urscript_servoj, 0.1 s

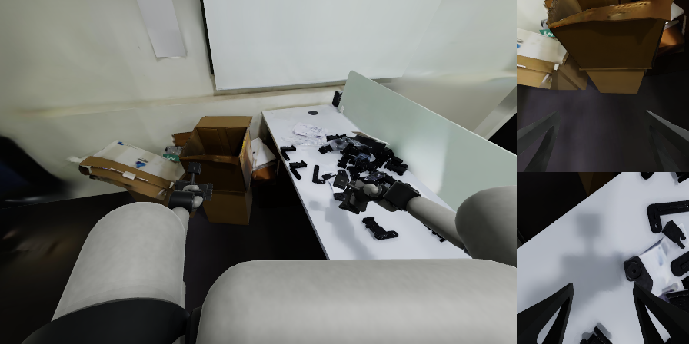R joints 4 60 -14 -118 -4 33 -39, 495 -268 104, 42 25 -87, 84 -48 26, 66. L joints 13 22 8 -113 5 46 -5, 556 330 118, 76 13 -64, 0 -98 -19, 89. Torso joints 720. Base. Camera 60 65 702, 71 1 -71, 0 -100 -2
servoj([0.0658, 1.0417, -0.2438, -2.0515, -0.0647, 0.5791, -0.6721]) # right
rq_move(67) # right
servoj([0.2308, 0.3801, 0.1414, -1.9736, 0.0791, 0.7946, -0.0912]) # left
rq_move(2) # left
set_torso([0.720])
set_base([0.000, 0.000, 0.0000])

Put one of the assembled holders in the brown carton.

servoj([0.0397, 1.1112, -0.2825, -2.0547, -0.1125, 0.5001, -0.7596]) # right
rq_move(64) # right
servoj([0.2468, 0.3992, 0.1649, -2.0053, 0.0929, 0.8088, -0.1063]) # left
set_base([0.000, 0.000, -0.0002])
